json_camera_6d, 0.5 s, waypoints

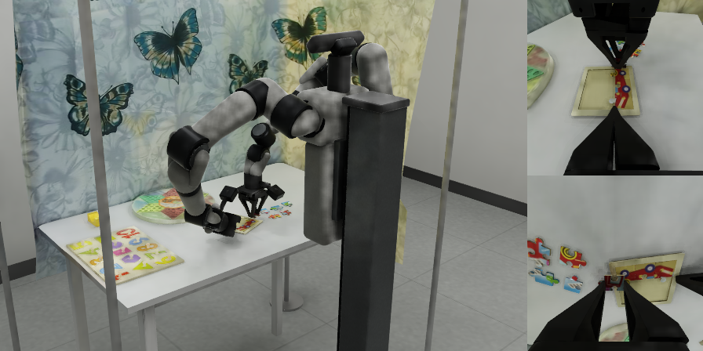R -31 118 1984, 1 94 35, -62 29 -73, 27. L -91 159 1906, 41 25 88, 87 20 -46, 0. Camera 818, 0 -94 -34
{"right": {"position": [-0.031, 0.118, 1.984], "rotation": [0.786, 0.210, -0.581, -0.618, 0.285, -0.733], "gripper": 0.027}, "left": {"position": [-0.091, 0.159, 1.906], "rotation": [0.290, -0.948, 0.130, 0.866, 0.202, -0.458], "gripper": 0.000}}

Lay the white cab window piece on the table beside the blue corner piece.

{"right": {"position": [0.071, 0.098, 2.049], "rotation": [0.585, 0.277, -0.762, -0.811, 0.201, -0.550], "gripper": 0.022}, "left": {"position": [-0.090, 0.178, 1.900], "rotation": [0.296, -0.938, 0.180, 0.865, 0.183, -0.467], "gripper": 0.000}}
